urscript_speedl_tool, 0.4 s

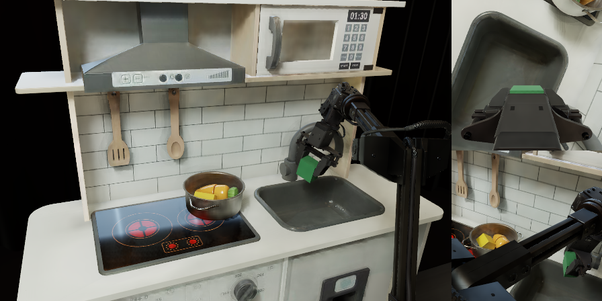R 185 324 711, -30 95 2, -68 -23 69, 37. Camera 466, 1 39 92, 100 -3 0

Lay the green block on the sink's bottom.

speedl(in_tool([-0.084, -0.056, 0.066, 0.26, 0.09, -0.29]), a=5)
rq_move(255)
